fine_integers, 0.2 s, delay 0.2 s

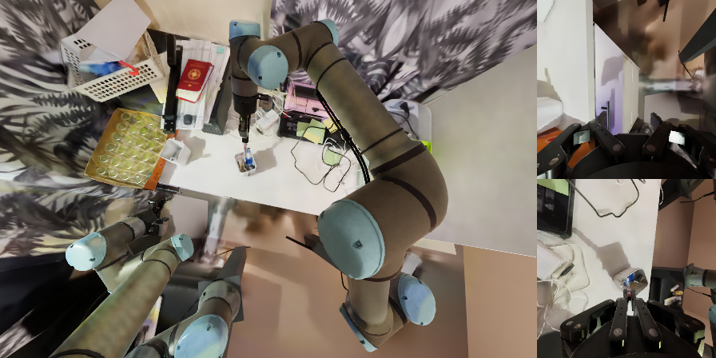R 596 129 148, -48 12 -87, -85 21 49, 9. L 387 498 -3, 35 -13 -93, -87 32 -37, 87. Camera 320 119 720, 18 -10 -98, -15 -99 7
59594,12914,14815,17099,-21794,-5720,881,38665,49843,-322,-16512,23711,-4583,8747

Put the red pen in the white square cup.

60323,12802,17072,17285,-22029,-5253,17,38672,49833,-346,-16518,23717,-4580,8737
